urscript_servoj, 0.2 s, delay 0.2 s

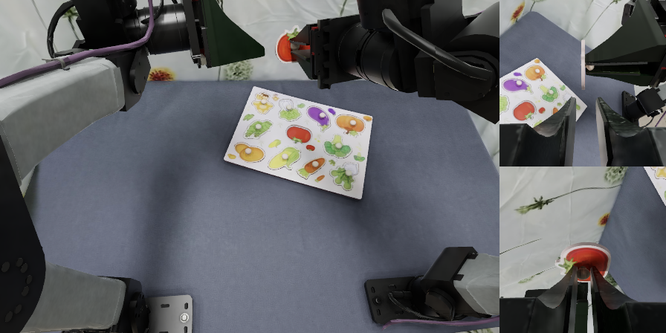R joints 39 73 68 -33 24 106, 328 -35 274, 82 14 -55, -54 -11 -84, 13. L joints -8 88 56 31 72 -32, 331 34 273, 17 -99 -1, -83 -15 54, 19. Camera -25 77 565, 48 -7 -88, -8 -100 4
servoj([0.6865, 1.2694, 1.1910, -0.5687, 0.4252, 1.8563]) # right
rq_move(218) # right
servoj([-0.1365, 1.5347, 0.9761, 0.5476, 1.2577, -0.5607]) # left
rq_move(199) # left

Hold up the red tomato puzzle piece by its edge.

servoj([0.6877, 1.2751, 1.1955, -0.5718, 0.4305, 1.8625]) # right
rq_move(255) # right
servoj([-0.1452, 1.5438, 0.9830, 0.5532, 1.2502, -0.5621]) # left
rq_move(197) # left
